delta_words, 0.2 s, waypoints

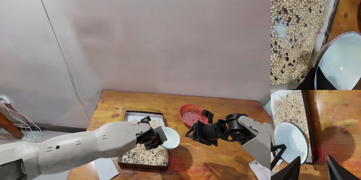R 261 568 311, -41 86 29, 85 48 -22, 41. L 119 620 317, 40 87 30, 85 -47 23, 4. Base. Camera 729, 1 67 74, 100 -1 0

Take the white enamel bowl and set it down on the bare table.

R right 0 close 1 L right 4 down 1 tipaway 0 close 4 B500500500
